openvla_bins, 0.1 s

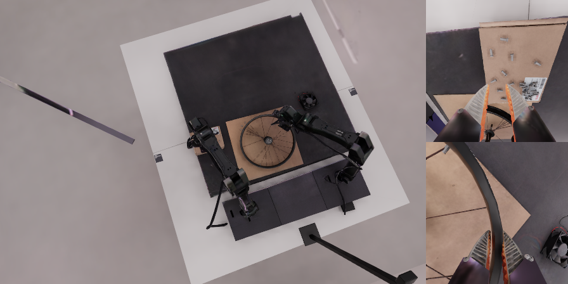R 391 -130 1243, -13 -20 97, 51 -85 -10, 14. L -34 14 1169, 4 18 98, -21 -96 18, 22. Camera 1303, 0 -19 -98

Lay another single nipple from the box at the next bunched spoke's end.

128 128 128 128 128 128 27 126 130 129 127 126 127 65
